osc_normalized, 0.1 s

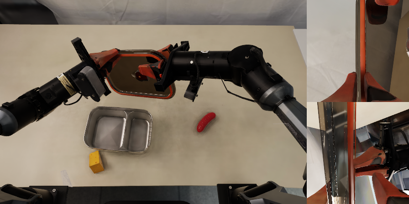R 299 -25 312, 32 86 -40, -88 43 21, 39. L 340 60 298, 65 -76 -1, -35 -29 -89, 9. Camera -16 -34 738, 45 0 -90, -1 -100 0

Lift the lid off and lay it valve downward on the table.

[-0.015, -0.016, 0.010, 0.000, 0.000, 0.000, 0.22, 0.000, 0.000, -0.002, 0.000, 0.000, 0.000, 1.00]
